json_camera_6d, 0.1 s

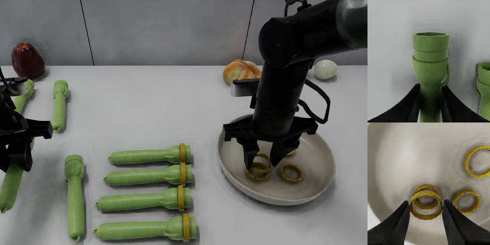R 133 62 500, 0 75 66, 99 -7 8, 38. L -271 66 477, -2 71 70, 99 -9 11, 20. Camera 429, 1 -73 -68
{"right": {"position": [0.133, 0.062, 0.500], "rotation": [-0.104, -0.658, 0.746, 0.995, -0.068, 0.078], "gripper": 0.038}, "left": {"position": [-0.271, 0.066, 0.477], "rotation": [-0.145, -0.699, 0.701, 0.989, -0.091, 0.114], "gripper": 0.020}}

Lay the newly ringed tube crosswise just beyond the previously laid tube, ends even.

{"right": {"position": [0.130, 0.029, 0.470], "rotation": [-0.103, -0.665, 0.739, 0.994, -0.041, 0.102], "gripper": 0.024}, "left": {"position": [-0.252, 0.040, 0.463], "rotation": [0.007, -0.742, 0.670, 0.999, -0.026, -0.040], "gripper": 0.006}}
